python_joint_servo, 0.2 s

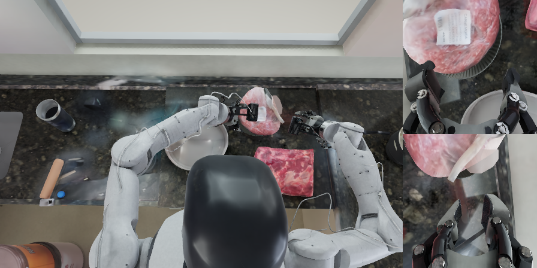R joints -55 -21 60 -89 -80 -46 3, 523 -370 145, 61 43 -67, 79 -21 58, 32. L joints 5 -84 0 -61 41 -32 -27, 522 -135 135, 21 -63 -75, -95 6 -32, 93. Camera 68 30 1164, 35 1 -94, 1 -100 -1
right.servo_j([-0.962, -0.362, 1.050, -1.551, -1.394, -0.805, 0.053])
right.gripper.move(0.032)
left.servo_j([0.091, -1.459, -0.009, -1.061, 0.714, -0.565, -0.480])
left.gripper.move(0.093)

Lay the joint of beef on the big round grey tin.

right.servo_j([-1.102, -0.038, 0.974, -1.732, -1.017, -0.641, 0.112])
right.gripper.move(0.073)
left.servo_j([0.094, -1.443, -0.026, -1.127, 0.808, -0.627, -0.428])
